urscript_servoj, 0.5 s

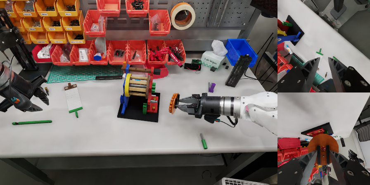R joints 27 -40 -54 -81 -78 7 -49, 533 -87 133, 29 88 -38, -91 37 18, 34. L joints -92 -37 92 -90 -31 -45 -70, 400 406 218, 23 -14 -96, -69 68 -26, 22. Camera 85 38 672, 67 7 -74, 10 -99 0
servoj([0.4698, -0.6895, -0.9467, -1.4212, -1.3564, 0.1267, -0.8572]) # right
rq_move(151) # right
servoj([-1.6102, -0.6405, 1.6121, -1.5736, -0.5476, -0.7778, -1.2132]) # left
rq_move(186) # left

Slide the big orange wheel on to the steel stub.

servoj([0.2857, -0.8359, -0.8781, -1.1925, -1.4315, 0.4416, -0.9752]) # right
rq_move(255) # right
rq_move(185) # left
